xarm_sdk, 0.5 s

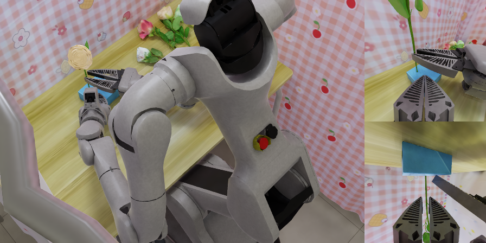R 499 47 123, 85 53 0, -53 85 0, 21. L 458 58 57, 67 -53 -53, -62 -78 0, 0. Base. Camera -427 523 1356, 39 -39 -84, -70 -71 0
right.set_servo_cartesian([499.4, 46.7, 122.7, -55.1, 89.8, -23.1])
right.set_gripper_position(151)
left.set_servo_cartesian([458.4, 57.7, 57.5, 180.0, -58.3, -38.4])
left.set_gripper_position(0)
base.move(0.0, 0.0, 0.0)

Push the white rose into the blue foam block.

right.set_servo_cartesian([474.8, 27.3, 121.7, -185.6, 86.9, -153.8])
right.set_gripper_position(154)
base.move(-0.2, 0.0, 0.0)
